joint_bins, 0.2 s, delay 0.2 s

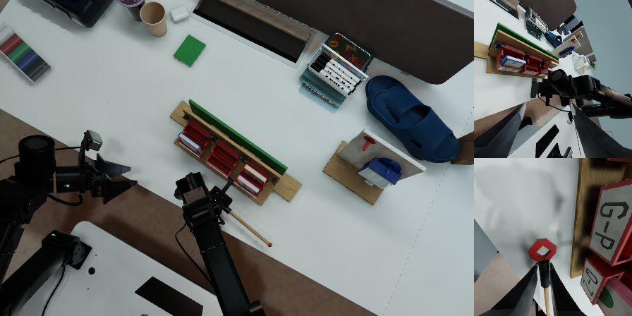R joints 52 121 97 -57 15 -29, 306 18 40, 26 -4 -97, 95 -18 26, 16. L joints 11 52 56 -49 56 -14, 248 204 260, 55 -73 -41, -24 -61 76, 72. Camera 248 -73 1126, 17 10 -98, 48 -87 0

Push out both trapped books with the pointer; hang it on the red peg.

128 128 128 128 128 128 4 128 128 128 128 128 128 211
